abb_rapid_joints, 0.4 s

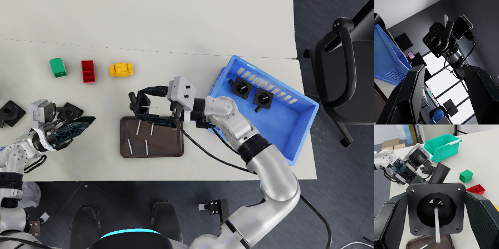R joints -99 -72 94 4 97 -2 45, 319 -33 223, 19 95 -26, 96 -23 -14, 53. L joints -37 43 -16 29 -86 47 -70, 294 90 163, 26 -87 42, -51 25 82, 39. Camera 141 3 860, 20 -19 -96, -6 -98 18
T_ROB_R: MoveAbsJ [-98.7,-72.2,94.3,3.7,96.6,-1.7,45.2], vmax, fine, tool0;
T_ROB_R: g_MoveTo 53.3;
T_ROB_L: MoveAbsJ [-36.7,43.3,-16.5,28.6,-86.1,46.5,-70.2], vmax, fine, tool0;
T_ROB_L: g_MoveTo 38.8;

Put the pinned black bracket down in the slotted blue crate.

T_ROB_R: MoveAbsJ [-105.6,-78.3,100.4,19.9,91.1,26.5,49.5], vmax, fine, tool0;
T_ROB_R: g_MoveTo 11.9;
T_ROB_L: MoveAbsJ [-49.2,55.7,-27.0,32.2,-62.7,39.9,-76.5], vmax, fine, tool0;
T_ROB_L: g_MoveTo 39.7;
